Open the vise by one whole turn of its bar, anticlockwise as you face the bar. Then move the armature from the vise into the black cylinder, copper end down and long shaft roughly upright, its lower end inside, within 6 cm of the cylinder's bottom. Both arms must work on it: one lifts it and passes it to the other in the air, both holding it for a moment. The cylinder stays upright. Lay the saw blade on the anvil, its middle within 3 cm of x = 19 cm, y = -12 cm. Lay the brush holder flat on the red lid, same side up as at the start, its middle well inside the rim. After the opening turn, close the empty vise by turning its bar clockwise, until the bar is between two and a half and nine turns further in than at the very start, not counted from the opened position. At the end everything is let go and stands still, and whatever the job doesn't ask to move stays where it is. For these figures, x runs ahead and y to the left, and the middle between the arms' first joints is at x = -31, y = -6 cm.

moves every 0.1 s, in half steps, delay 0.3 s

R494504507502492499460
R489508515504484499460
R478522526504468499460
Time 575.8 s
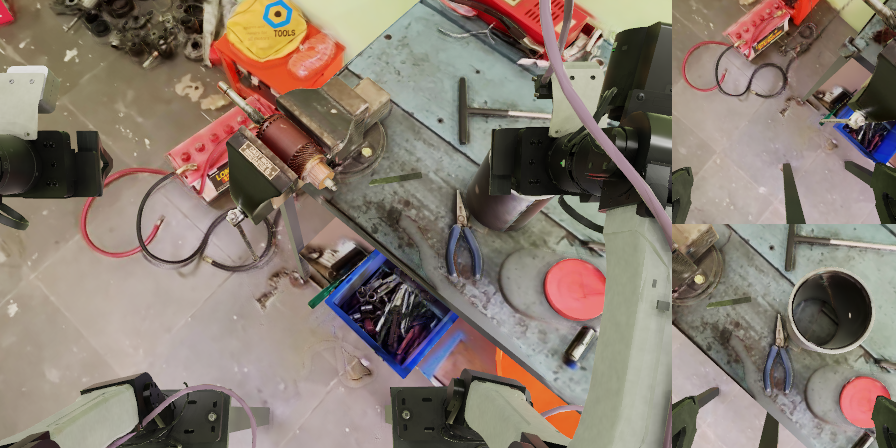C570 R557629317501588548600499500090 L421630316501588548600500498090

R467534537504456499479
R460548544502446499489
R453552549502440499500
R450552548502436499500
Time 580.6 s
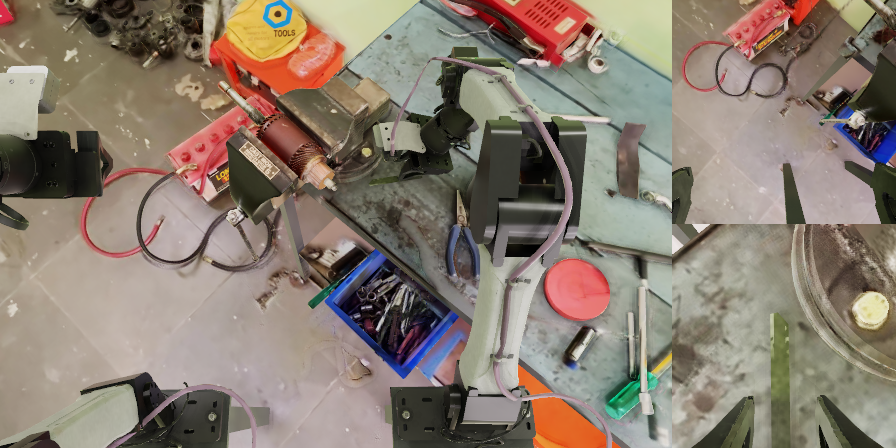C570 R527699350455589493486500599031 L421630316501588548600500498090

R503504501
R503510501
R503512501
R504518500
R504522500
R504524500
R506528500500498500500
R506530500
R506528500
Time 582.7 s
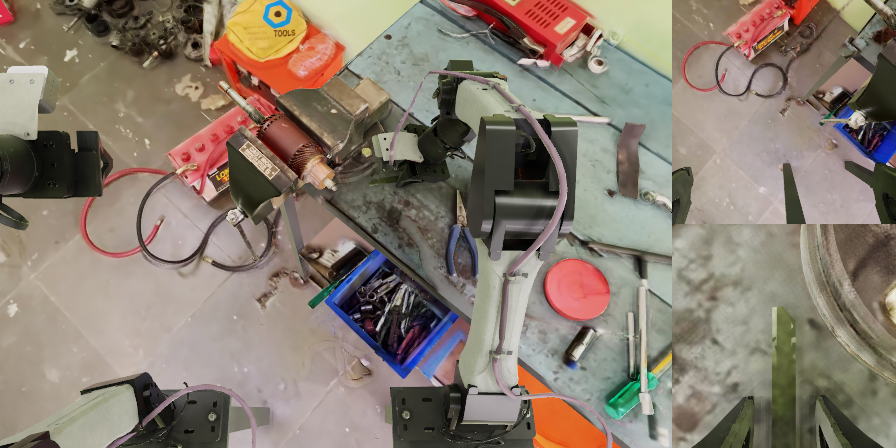C570 R526706350454588492485500599031 L421630316501588548600500498090

hold
hold
R500502500500500500469
R500502500500500500469
R500502500500500500488
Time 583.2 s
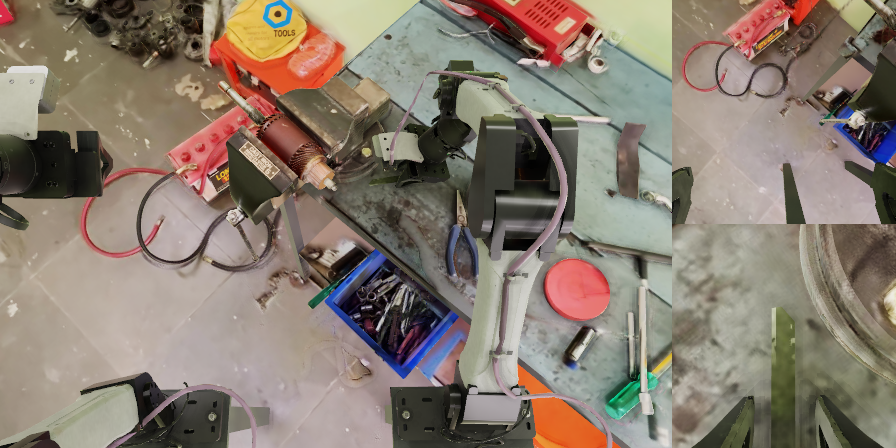C570 R526706350453588493485500599031 L421630316501588548600500498090

R500502500500500500490
R500502500500500500490
R500502500500500500490
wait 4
R500494500
R498486501
R496470501
R494454502
R493440505
R490428506
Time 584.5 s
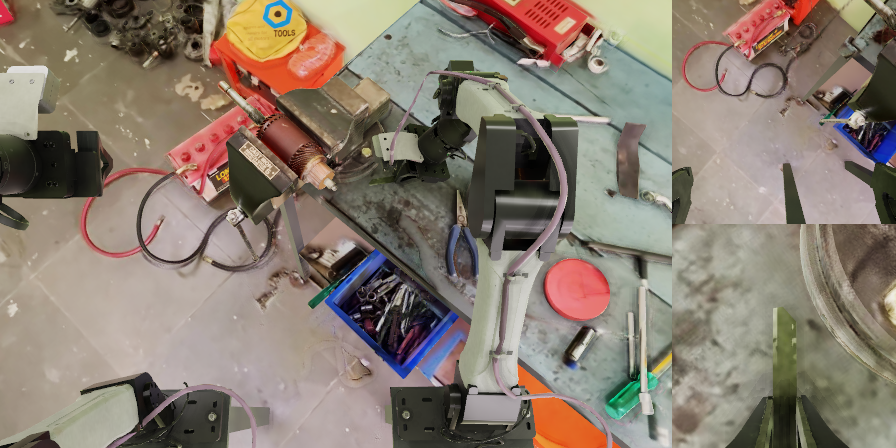C570 R526706350453588492485501599011 L421630316501588548600500498090

R491436506
R495446504
R498452505506502500490
R499456507506502500490
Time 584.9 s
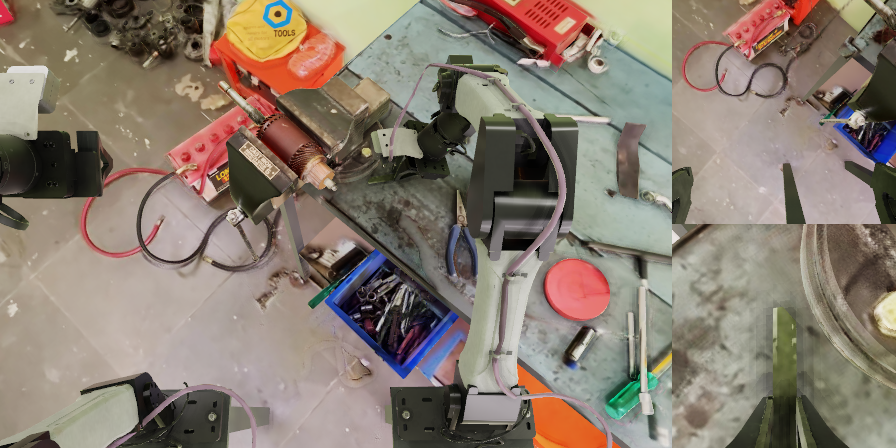C570 R525703349453588490484503599011 L421630316501588548600500498090

R499456509508502499490
R499456509508502499490
R500462511508502499490
R499476509
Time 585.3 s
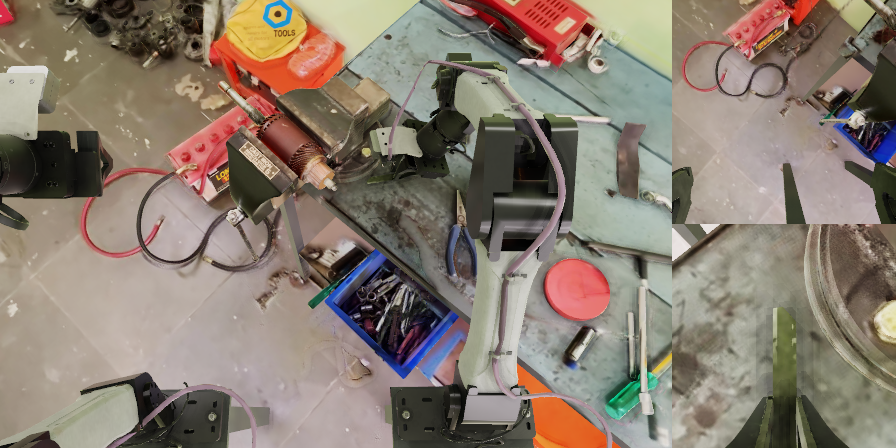C570 R525702349453588489484504599011 L421630316501588548600500498090

R499494503
R499506498
R501508497
R501508497
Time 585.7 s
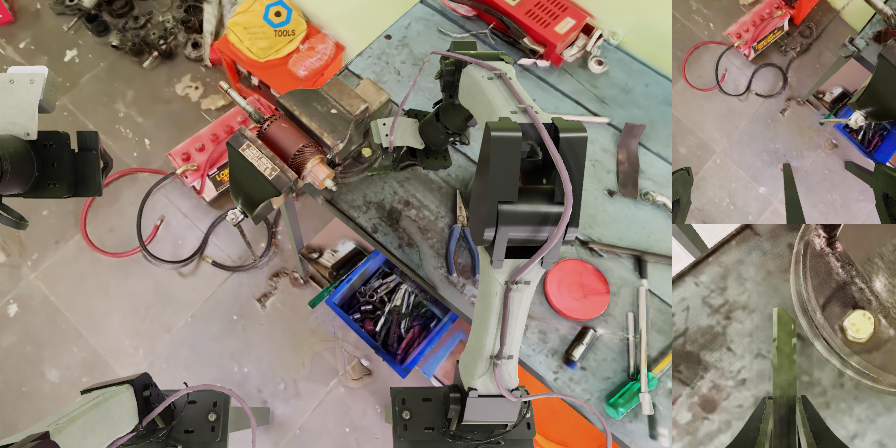C570 R525696351453588493484499599011 L421630316501588548600500498090

R501508497
R501508497
R501506497
R501506497
R501506497
R501506497
R501506497
R501506497
R501506497
R501506497
R502506499
R502504499
R501504502
hold
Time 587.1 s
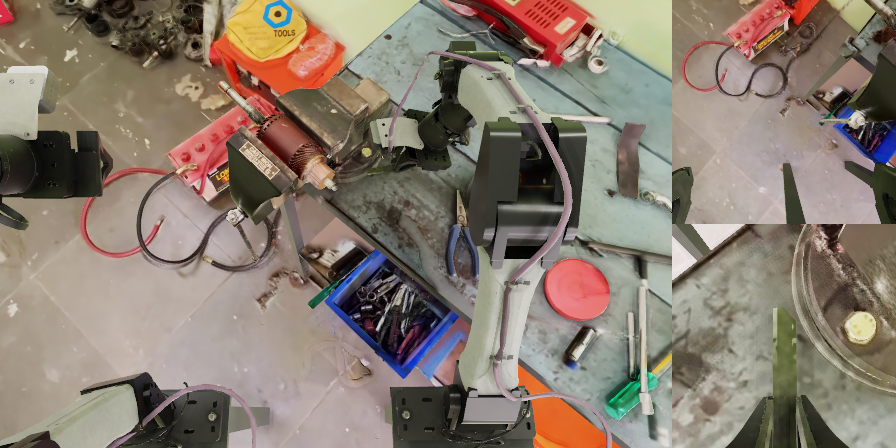C570 R525696350453588493484500599011 L421630316501588548600500498090

R503488497496504500490 L502502510508506503460
R505472491494508500490 L504504520515512505460
R509442490492516501490 L504508526523520508460
R513414490494520500490 L507504534530526510460
R513392495497522499490 L510500535534528510460
